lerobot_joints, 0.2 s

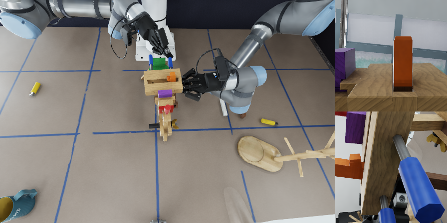R joints 7 -58 102 -30 48 114, 386 57 296, 74 60 -30, -24 -18 -95, 0. L joints -42 -131 -56 -218 -118 -33, 504 75 256, 6 -99 -14, -99 -7 9, 15. Camera 807 5 703, -41 7 -91, 6 100 5
{"right_j1.pos": 7.5, "right_j2.pos": -57.6, "right_j3.pos": 102.2, "right_j4.pos": -30.0, "right_j5.pos": 48.3, "right_j6.pos": 114.2, "right_grip.pos": 0, "left_j1.pos": -41.9, "left_j2.pos": -131.0, "left_j3.pos": -56.1, "left_j4.pos": -218.4, "left_j5.pos": -118.0, "left_j6.pos": -32.6, "left_grip.pos": 17}

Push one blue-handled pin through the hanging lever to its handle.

{"right_j1.pos": 8.2, "right_j2.pos": -57.4, "right_j3.pos": 101.8, "right_j4.pos": -29.8, "right_j5.pos": 48.9, "right_j6.pos": 114.4, "right_grip.pos": 0, "left_j1.pos": -41.9, "left_j2.pos": -131.0, "left_j3.pos": -55.8, "left_j4.pos": -218.7, "left_j5.pos": -118.1, "left_j6.pos": -32.6, "left_grip.pos": 0}
